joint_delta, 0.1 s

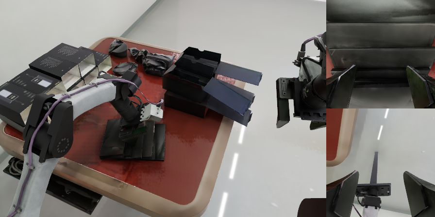R joints -11 85 111 -88 -4 -8, 273 -357 314, 47 -3 -88, -3 -100 1, 75. L joints -23 134 114 -59 23 62, 429 82 43, 0 -42 -91, -100 -3 1, 83. Camera -153 -63 772, 70 5 -71, 7 -100 0

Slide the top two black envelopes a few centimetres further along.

R500500500500500500501 L502499503501503502499
